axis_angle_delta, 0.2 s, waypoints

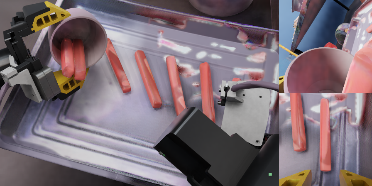R 219 -100 302, 63 -14 -76, -14 -99 6, 30. L 354 144 362, 43 -90 -1, -48 -22 -85, 84. Camera -2 0 845, 48 7 -87, 3 -100 -6

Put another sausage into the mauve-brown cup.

right position: 0.4 -0.1 -0.6; rotation: -0.06 0.88 0.47 0.3; gripper: 3.0
left position: 0.0 0.0 0.0; rotation: -0.71 0.70 -0.09 0.1; gripper: 7.3
